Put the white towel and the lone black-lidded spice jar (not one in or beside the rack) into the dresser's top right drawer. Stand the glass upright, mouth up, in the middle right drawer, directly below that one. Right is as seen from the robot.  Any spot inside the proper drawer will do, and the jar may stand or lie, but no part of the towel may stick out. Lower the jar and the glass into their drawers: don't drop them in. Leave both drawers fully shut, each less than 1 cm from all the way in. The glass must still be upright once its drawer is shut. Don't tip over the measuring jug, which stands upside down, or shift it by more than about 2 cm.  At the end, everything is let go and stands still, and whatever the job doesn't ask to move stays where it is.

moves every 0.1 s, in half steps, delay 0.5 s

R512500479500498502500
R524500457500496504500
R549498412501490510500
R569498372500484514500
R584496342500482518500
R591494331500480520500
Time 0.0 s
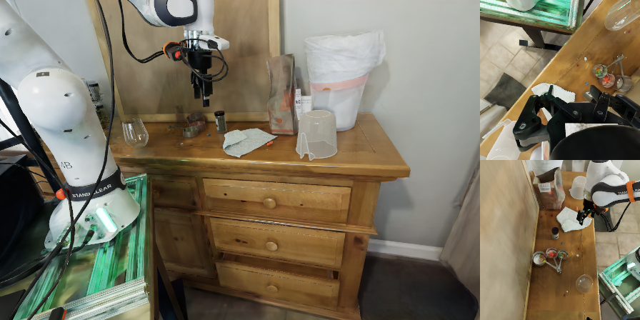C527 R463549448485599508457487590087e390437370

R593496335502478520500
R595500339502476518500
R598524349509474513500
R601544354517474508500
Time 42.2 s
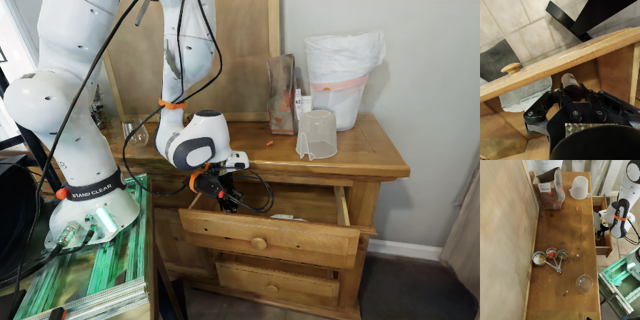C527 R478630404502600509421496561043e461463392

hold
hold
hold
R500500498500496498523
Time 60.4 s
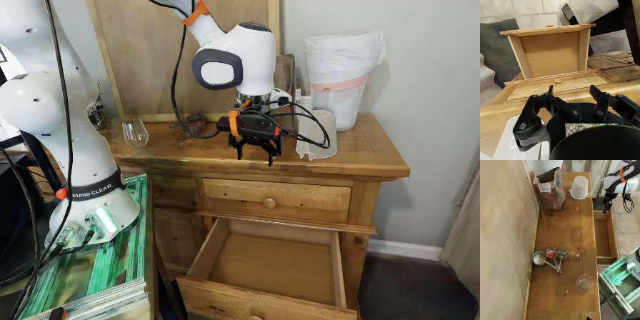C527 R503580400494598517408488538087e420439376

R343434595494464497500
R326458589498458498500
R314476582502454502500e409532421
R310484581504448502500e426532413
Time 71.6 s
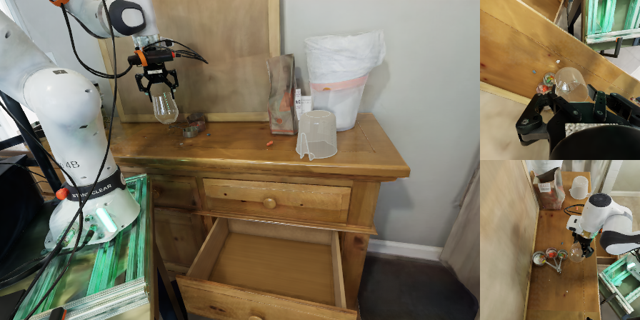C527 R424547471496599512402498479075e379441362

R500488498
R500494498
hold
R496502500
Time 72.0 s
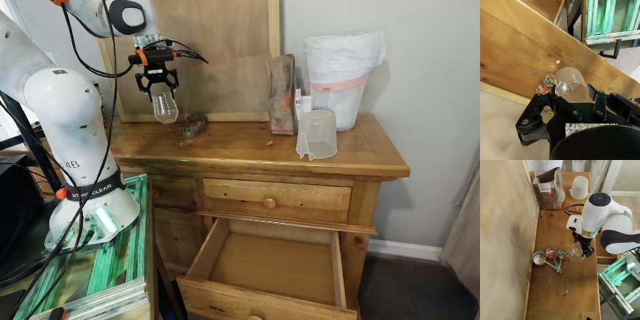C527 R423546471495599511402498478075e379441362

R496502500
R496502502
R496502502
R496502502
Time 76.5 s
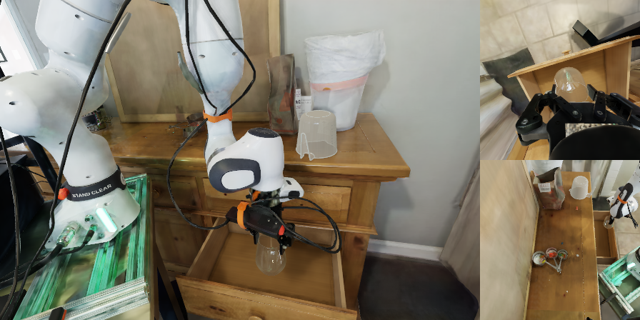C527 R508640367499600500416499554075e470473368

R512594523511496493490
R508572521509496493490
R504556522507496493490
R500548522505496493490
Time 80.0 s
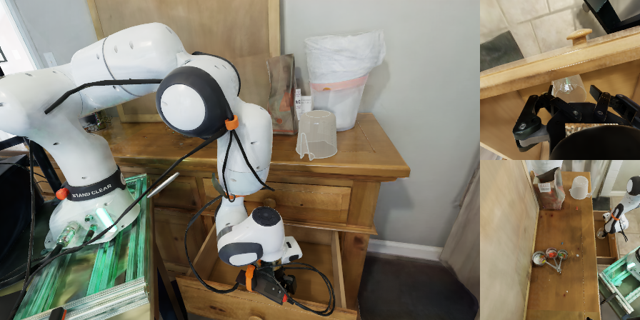C527 R509687370503599512414496551087e482521357

R500494498
R498494498
R498474496
R498456496
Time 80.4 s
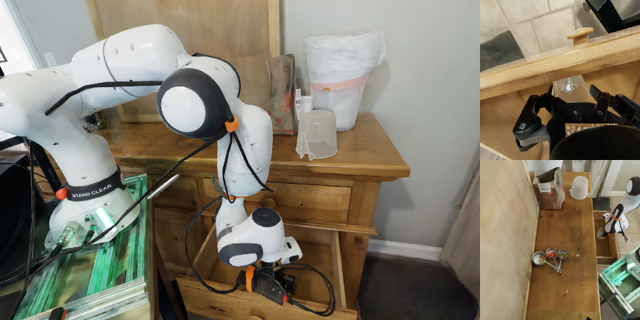C527 R510687370503599512414497552087e482521357

R495416490494500505500
R492382485488500505500
R491362477481498510500
R487354473473498513500
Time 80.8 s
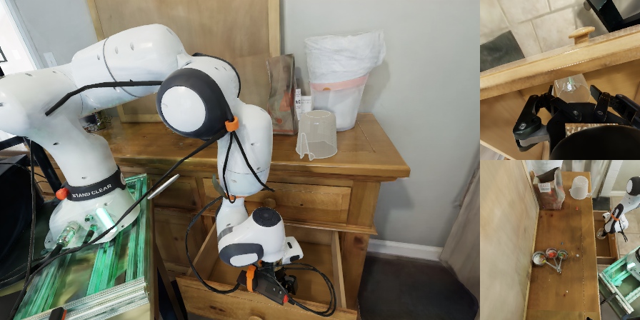C527 R511687370504599512415497552087e482521357

R484366478471500515500
R480382484473500513500
R477410490479502512500
R477434490485502510500
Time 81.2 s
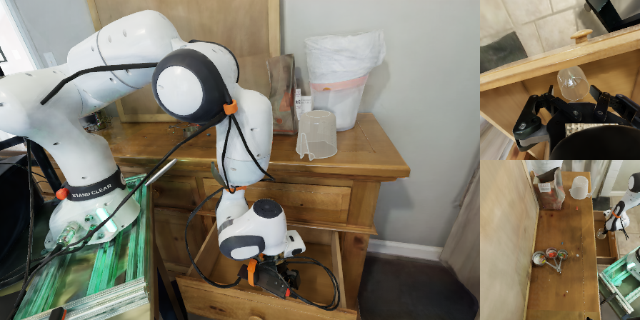C527 R513678369505599510415499552087e482512358

R477460490489502509500
R481478490493502507500
R483488492495502507500
R485492494497502506500
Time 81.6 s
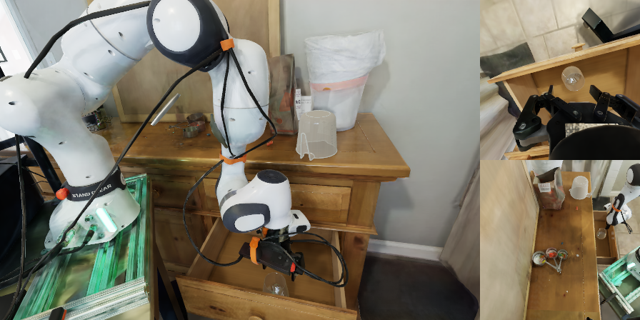C527 R514661366502600499414502551087e481495368

R490494497496502504500
R492494497496500504500
R494492499
R496494500
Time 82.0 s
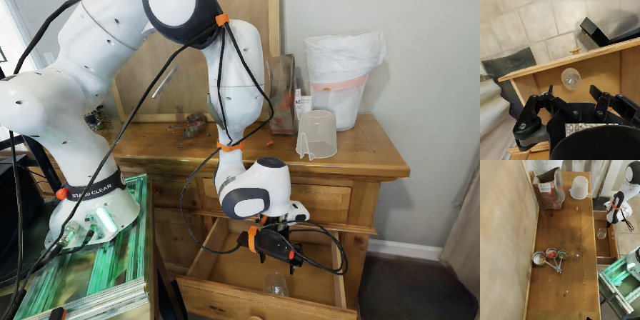C527 R513655365500600495414503552087e479488373

R498496500
hold
hold
hold
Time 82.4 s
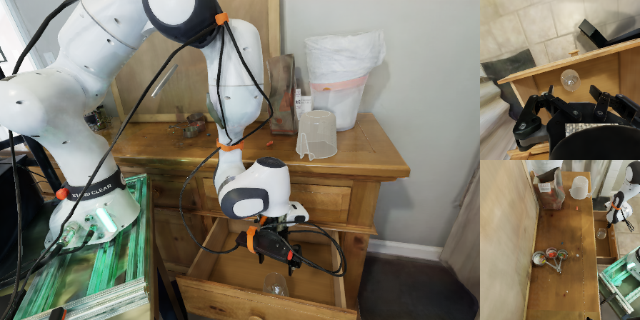C527 R512655364499600495415502552087e479488373

hold
hold
hold
hold
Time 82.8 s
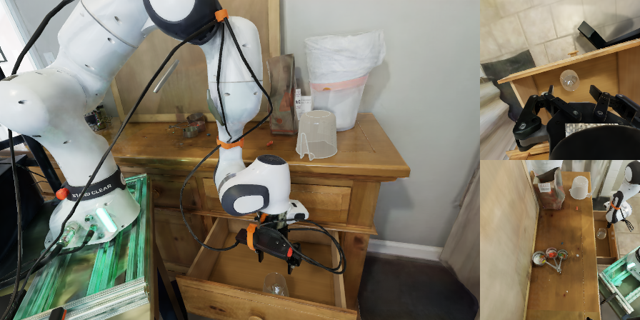C527 R511654365498600494415502552087e478487375

R491502489509500505500
R482502478515500508500
R470500465526500513500
R467498455532498515500
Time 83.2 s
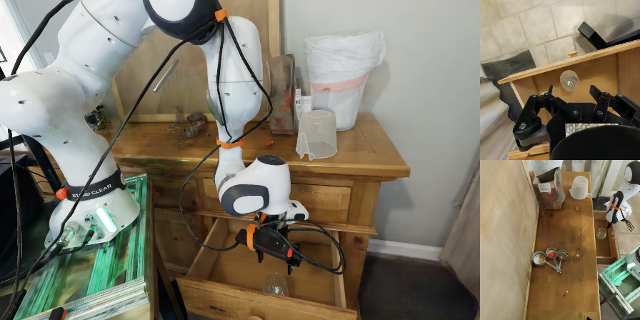C527 R511654364498600493415502552087e478487374

R466494447538496516500
R468492443540496516500
R463494440544496517500
R461496438546496519500
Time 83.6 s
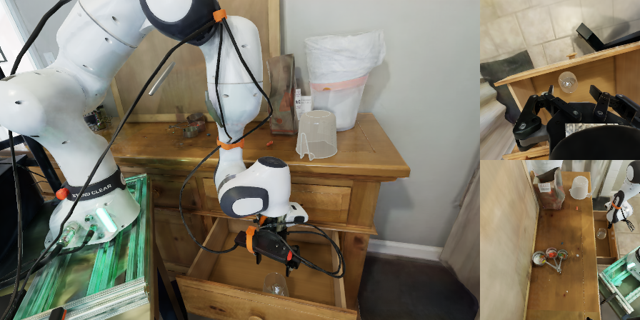C527 R509655363495600496414497551087e478487369

R459512438556496516500
R461532438566498513500
R479572458574504494500
R499606476578512480500
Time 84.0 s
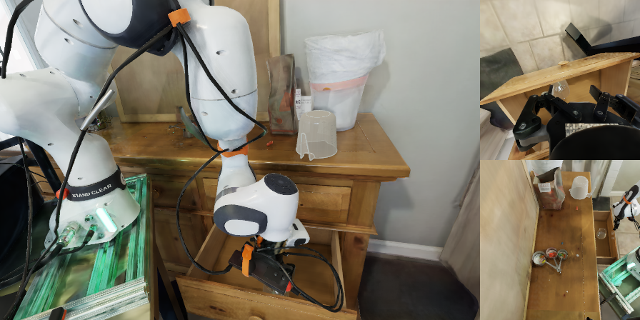C527 R501654355484598513415479549087e471486345

R518632500575518466500
R530642515570522460500
R539624528556520464500
R546602535543518471500
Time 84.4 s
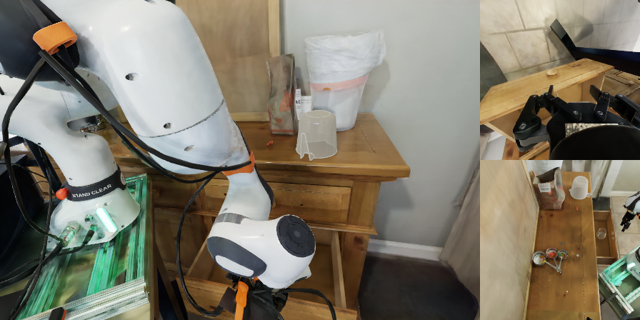C527 R491652345472590533417460539087e459488323

R551568543526514481500
R551540547515508488500
R547520545507506493500
R538512540
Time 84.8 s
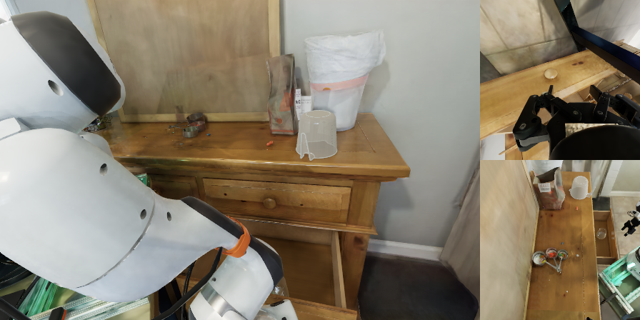C527 R486666341484573567414457526087e442513303

R532512539e530510517
R529514543e536508518
R532518569
R532520591494502501500
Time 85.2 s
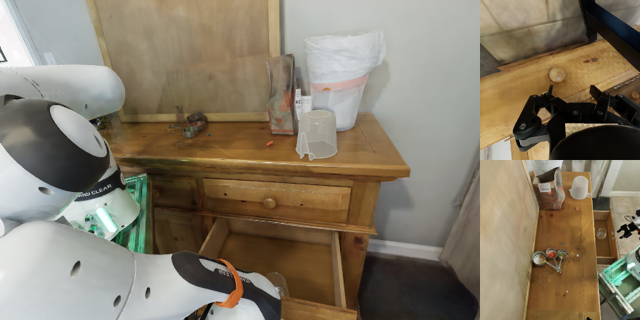C527 R490675348494563577411462525087e435530300

R535516621
R541514640
R544512650
R545512654e568526551
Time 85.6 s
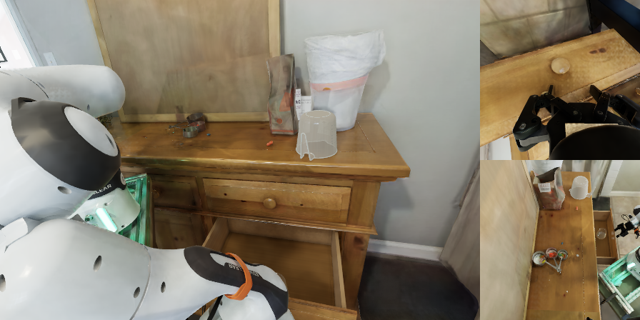C527 R494675354496561579411462525087e438531301

R544512652498506504500e568528555
R544512648498506504500
R544514644498506502500
R543514642498506502500
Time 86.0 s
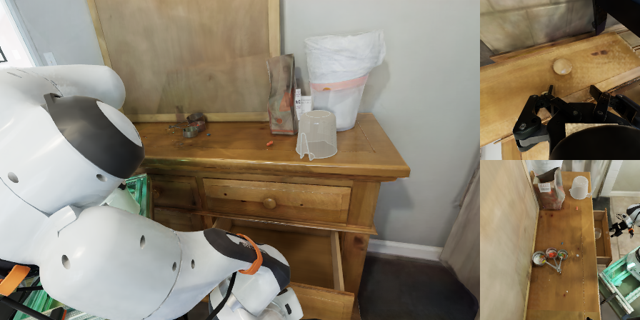C527 R499675367495563578410463524087e445531305

R543514640500508502500e555536566
R543514636500508504500e556534572
R537514621498506504500
R535514603
